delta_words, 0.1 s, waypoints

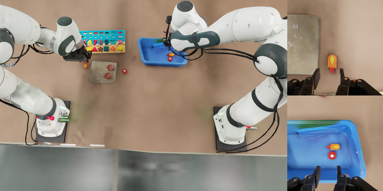R 172 1049 630, 0 100 1, 100 0 -5, 36. L -379 1132 596, -3 100 -7, -100 -3 2, 42. Camera 1190, 0 95 30, 100 0 0

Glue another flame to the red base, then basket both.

R left 18 down 2 away 1 tipright 1 open 1 L near 1 ccw 1 open 1
